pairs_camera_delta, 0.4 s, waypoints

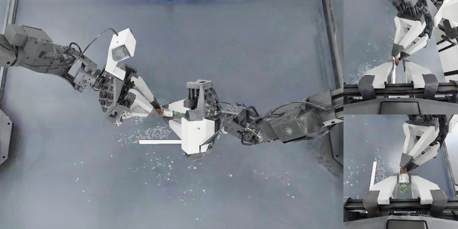R 0 -4 720, -80 -14 58, -2 -96 -27, 20. L -45 -10 716, 81 44 38, 0 65 -76, 18. Camera 788, -1 -29 -96

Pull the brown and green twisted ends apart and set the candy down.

R: grip=-7 | L: position x=+5 y=+0 z=+6 rotation rx=+0.3 ry=-1.0 rz=+0.3 grip=-1
